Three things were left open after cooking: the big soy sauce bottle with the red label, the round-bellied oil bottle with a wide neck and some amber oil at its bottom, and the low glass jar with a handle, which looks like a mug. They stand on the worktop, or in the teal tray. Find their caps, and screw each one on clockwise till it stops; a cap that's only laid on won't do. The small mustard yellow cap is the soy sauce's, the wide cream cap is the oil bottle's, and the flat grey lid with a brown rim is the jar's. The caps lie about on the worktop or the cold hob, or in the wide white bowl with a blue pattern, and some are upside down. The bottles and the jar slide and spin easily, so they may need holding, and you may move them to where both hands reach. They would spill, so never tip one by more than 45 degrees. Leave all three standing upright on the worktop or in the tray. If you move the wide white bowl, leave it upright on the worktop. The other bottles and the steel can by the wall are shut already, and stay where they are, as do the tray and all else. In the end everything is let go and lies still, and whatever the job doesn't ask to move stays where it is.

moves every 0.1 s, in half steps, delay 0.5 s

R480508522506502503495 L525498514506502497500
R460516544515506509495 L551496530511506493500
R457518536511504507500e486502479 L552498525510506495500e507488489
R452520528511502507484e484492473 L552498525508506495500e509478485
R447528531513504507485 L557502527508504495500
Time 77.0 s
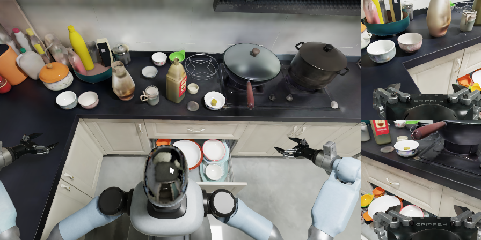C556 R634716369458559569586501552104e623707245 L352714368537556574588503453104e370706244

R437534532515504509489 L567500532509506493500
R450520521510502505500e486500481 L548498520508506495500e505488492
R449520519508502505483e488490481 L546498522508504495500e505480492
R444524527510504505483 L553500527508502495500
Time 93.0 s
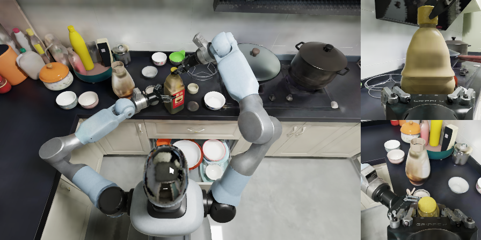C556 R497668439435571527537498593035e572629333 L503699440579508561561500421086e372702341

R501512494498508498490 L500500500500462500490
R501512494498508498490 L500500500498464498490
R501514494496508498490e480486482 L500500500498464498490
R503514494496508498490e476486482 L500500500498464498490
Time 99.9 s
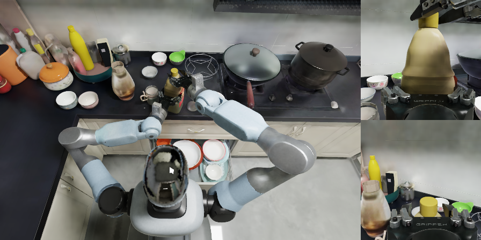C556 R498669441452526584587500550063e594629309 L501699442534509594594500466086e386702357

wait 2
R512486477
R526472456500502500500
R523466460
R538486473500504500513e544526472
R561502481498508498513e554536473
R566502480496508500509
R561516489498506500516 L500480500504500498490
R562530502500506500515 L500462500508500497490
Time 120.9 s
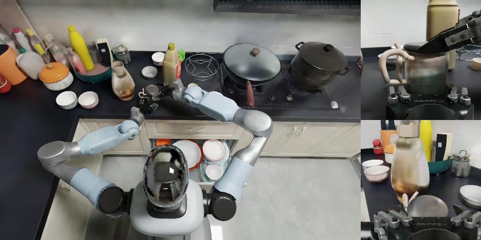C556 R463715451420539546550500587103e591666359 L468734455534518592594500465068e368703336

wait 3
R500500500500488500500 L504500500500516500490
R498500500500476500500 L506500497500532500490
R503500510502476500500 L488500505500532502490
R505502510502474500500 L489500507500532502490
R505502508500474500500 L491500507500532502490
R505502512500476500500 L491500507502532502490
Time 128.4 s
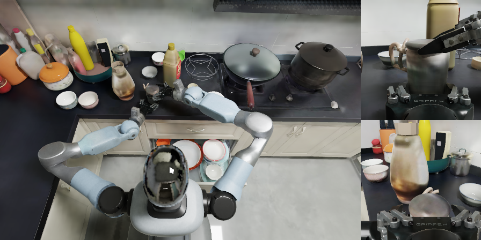C556 R463716452420539546550500586102e594671360 L468735455534519592594500465071e368705336

L502494500
L502494500
L502496500
L502494500
L502496500
L502496500
L502496500
L502496500
L502496500
L502496500
L502496500
L500496502
L500496502
R523484486 L500496502
R546470474 L500496502
R546466476502502500500 L500496502
R540476476500510500500
R544480476500518500500
R547490484502526500500 L499472506500496500490
R543500490502530502500 L497444510500494500490
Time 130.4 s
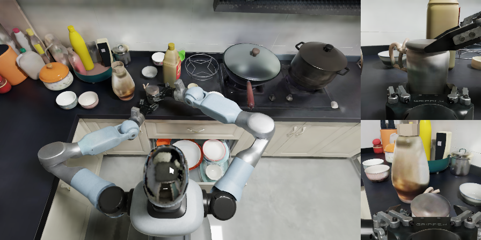C556 R468713449420538547551500586103e597670357 L468735455534519592594500465070e368705336

R538516495500528502493 L499446536504490500490
R538522503500526502493 L495474561502486500490
R528518502500520502495 L493498555500488500490
R531524505500520500500 L487498557502488500490
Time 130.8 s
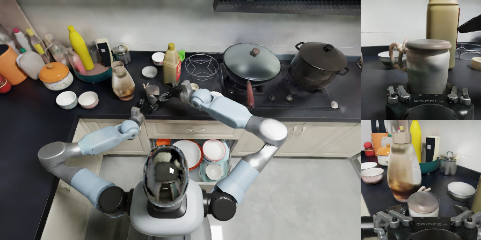C556 R479708447430538560565500576103e605669349 L468732456532520593594500467070e370704338

R533524509502522500500e505516506 L489502559500488500490
R531526507500520502500e503518508 L491504555500488500490
R514516503500512502500 L491504533500492500490
R512510503500510500500 L494516521500494500490
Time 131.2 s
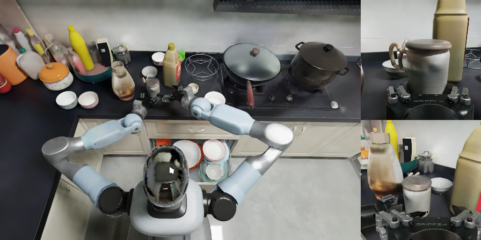C556 R486711448440536572577500564098e608670347 L468727464526519595597500474070e373703343

R514512505500510500500 L493524517500492500490
R514512503500510500500 L497528514498494500490
R512514503500508500500 L497526512498496500490
R506510501500506500500 L495520510
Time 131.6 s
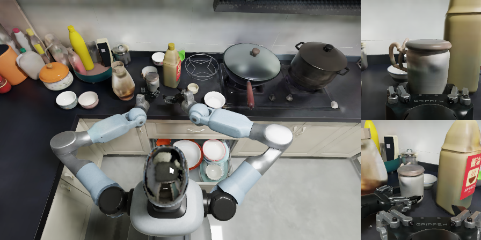C556 R492714450451535580585500553098e608671348 L467727474519519596598500480070e378703350

R504508502 L496518504
R500506498 L496516500
R500504500 L498518500
R500504500 L498518500
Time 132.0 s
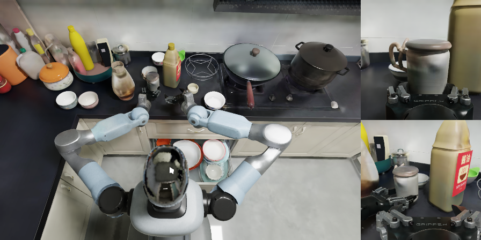C556 R495716451457534584589500546098e608672348 L466731477515519597599499485070e381704352

R502504502 L500518500
L500516498
L500512498
L498506500
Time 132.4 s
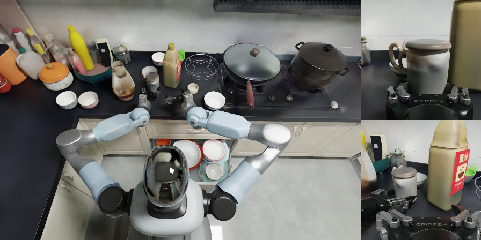C556 R495716451458534584589500545098e607672349 L466732478515519597599499485070e381705353

L498504500
L498504500
L498504500
L498504500
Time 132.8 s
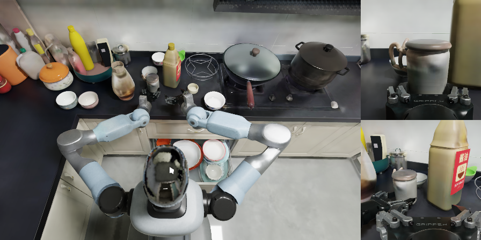C556 R495716451458534584589500545098e607672349 L466734478515519597599499485070e381706353

L500504498
L500504498
hold
hold
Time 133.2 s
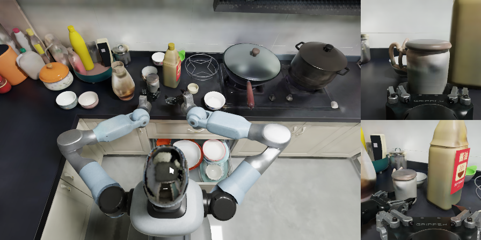C556 R495717451458535584589500545098e607672349 L466735478515519597599500485070e381706353

hold
L500502500500498500530
L500500500500498500530
L504502500500500500526
L502504498500500500510
L502506498
L502508498
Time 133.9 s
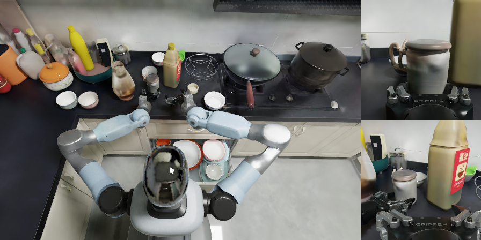C556 R495717451458535584589500545098e607672349 L465735478514519597599500486072e381706353

L502510498
L502508498
R516508505500510500500 L497502470
R533516511502520502500 L493494440
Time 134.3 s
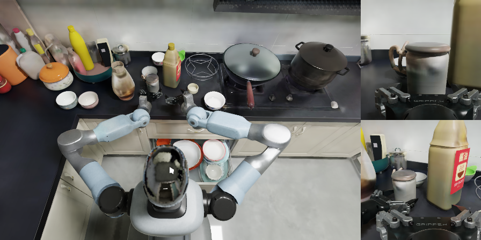C556 R495717451458535584589500545098e607672349 L465734478514517597599500486099e381706352

R522520502500516500500 L495494446
R524522502500516500495 L499492446
R533520509500520500495 L492490436500504502500
R537528511500522500500 L493488426502506500500
R521516506500514500500 L498494452
R521518506500514500500 L494494454502506500500
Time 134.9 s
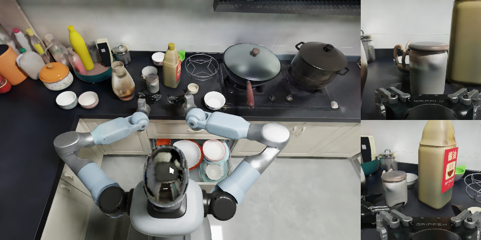C556 R501719453467534588594500535098e606672350 L464733470514518597599499486099e377706348

R533518511502522500500 L479488444504508500500
R537524513502524500500 L472486434506508499500
R521514508502514500500 L488490457504506500500
R517514507502514500500 L483492463502506500500
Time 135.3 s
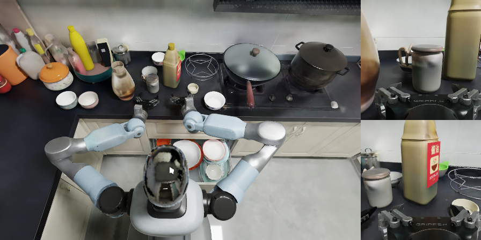C556 R507723455479533592597500522093e604673353 L463730458516517597599499484099e371705340

R523514508504520500500 L466482455506508497500
R525520506502522498500 L453478448508508497500
R514512505500514500500 L475490466504506500500
R510510503502514500500 L470488475504504500500
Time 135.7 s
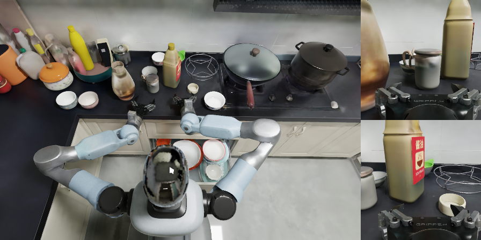C556 R514726457492531595600500508093e600674357 L458727448520512597598500480099e364704328

R518510502504522500500 L457476472506508497500
R512514501504524500500 L439472469506506497500
R508508501502514500500e457476514 L462482481
R506506501502512498500e455466510 L463478487506502497500
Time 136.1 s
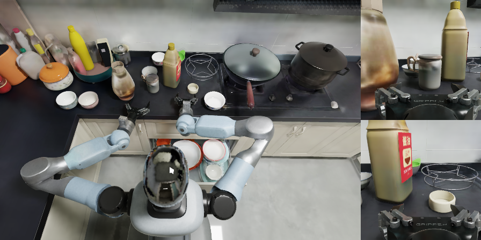C556 R518729459504529595600500495093e594675361 L451723440525508596597500475099e359704313

R514496503506518497500 L453468486508508497500
R510504501504520498500 L429464490510506497500
R506504501502512498500e457476508 L450478498506500497500
R502502502500508500500e462468501 L453482510506502497500
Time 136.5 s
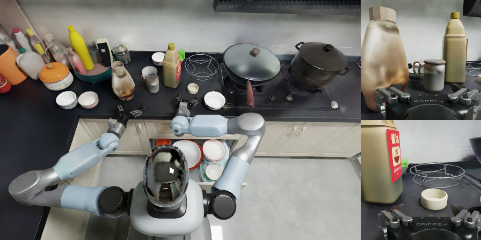C556 R520732459518528594598501481093e586675365 L442719435529504596596500471099e357703298

R506494501502508498500 L449472515510512495500
R504496502502508498500 L422470525512508495500
L445484519508502497500
L458488522508504497500
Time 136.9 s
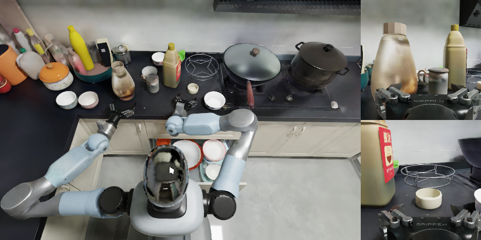C556 R522732459529525592595500470093e578671368 L433713432534497594594500466099e356703288

Re485478493 L466486523508510495500
Re481474494 L456490530506506495500
R498494500 L466492525506506495500
L474494518506504495500
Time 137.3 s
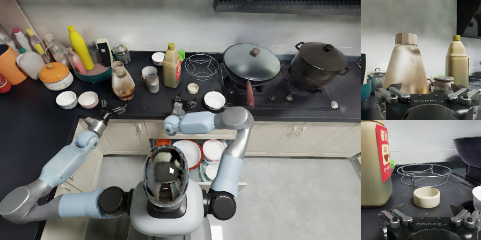C556 R523732459533524591594500466093e572667368 L423706435542488590591500458099e356703286

L479500514
L485502511500502498500
Re488484495 L489500509502504498500
Re486482495 L485498509
